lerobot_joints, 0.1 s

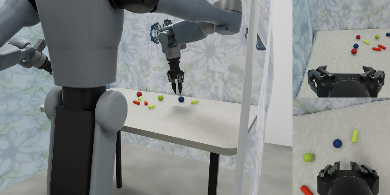R joints 15 52 -59 91 151 -15 78, 540 -165 72, 21 -8 -97, -33 -94 1, 29. L joints 108 -80 -73 -136 -14 35 45, 304 319 134, 78 -24 -57, -28 -96 2, 103. Camera -705 -553 350, 89 40 -23, 41 -91 0
{"right_j1.pos": 15.4, "right_j2.pos": 51.8, "right_j3.pos": -58.6, "right_j4.pos": 90.9, "right_j5.pos": 151.0, "right_j6.pos": -15.1, "right_j7.pos": 78.1, "right_grip.pos": 28, "left_j1.pos": 108.2, "left_j2.pos": -80.2, "left_j3.pos": -72.7, "left_j4.pos": -136.1, "left_j5.pos": -14.3, "left_j6.pos": 35.0, "left_j7.pos": 44.9, "left_grip.pos": 100}

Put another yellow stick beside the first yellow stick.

{"right_j1.pos": 15.2, "right_j2.pos": 52.2, "right_j3.pos": -59.0, "right_j4.pos": 95.3, "right_j5.pos": 151.4, "right_j6.pos": -14.7, "right_j7.pos": 79.1, "right_grip.pos": 29, "left_j1.pos": 108.2, "left_j2.pos": -80.2, "left_j3.pos": -72.7, "left_j4.pos": -136.1, "left_j5.pos": -14.3, "left_j6.pos": 35.0, "left_j7.pos": 44.9, "left_grip.pos": 100}
